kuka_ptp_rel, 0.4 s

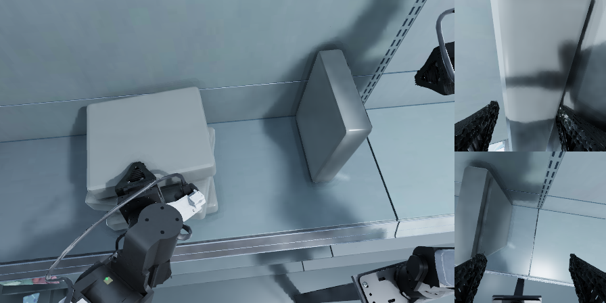R joints -14 77 99 -83 -7 -13, 280 -358 313, 48 1 -88, 0 -100 -1, 94. L joints -50 67 25 12 -49 67, 291 162 152, 94 4 -34, -34 -2 -94, 65. Camera 43 60 677, 45 -11 -89, -24 -97 0

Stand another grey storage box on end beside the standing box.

L: PTP_REL {A1 3.92, A2 5.37, A3 2.54, A4 6.13, A5 3.20, A6 3.30}
L: GRIP(66.3)
